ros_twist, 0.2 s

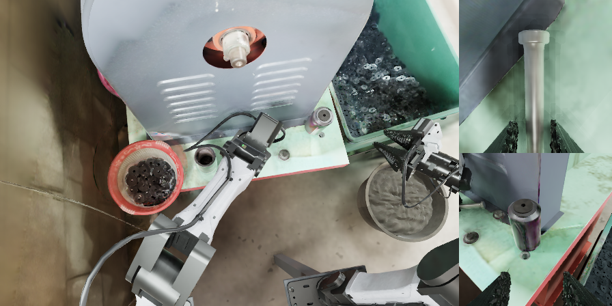R 324 -390 147, 72 56 -41, 61 -79 -1, 39. L 392 -87 17, 37 -10 -92, -71 -67 -21, 26. Camera 185 -2 801, 25 -4 -97, -17 -99 0

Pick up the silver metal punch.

right_twist: {linear: {x: 0.000, y: 0.000, z: 0.000}, angular: {x: 0.00, y: 0.00, z: 0.00}}
right_gripper: {position: 0.039}
left_twist: {linear: {x: -0.004, y: 0.001, z: 0.000}, angular: {x: 0.00, y: 0.00, z: 0.00}}
left_gripper: {position: 0.025}
